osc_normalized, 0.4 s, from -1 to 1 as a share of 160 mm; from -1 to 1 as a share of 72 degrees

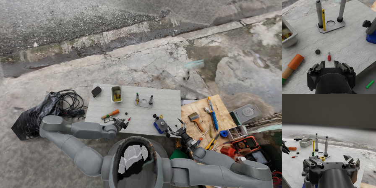R 332 -251 413, 78 58 -24, 61 -79 7, 96. L 331 125 286, 46 -26 -85, -49 -87 0, 31. Camera 61 -6 1553, 39 2 -92, 8 -100 1

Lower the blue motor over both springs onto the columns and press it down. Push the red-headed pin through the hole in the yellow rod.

[-0.223, 0.018, -0.178, 0.024, -0.034, -0.012, -1.00, 0.000, 0.000, 0.000, 0.000, 0.000, 0.000, 0.38]
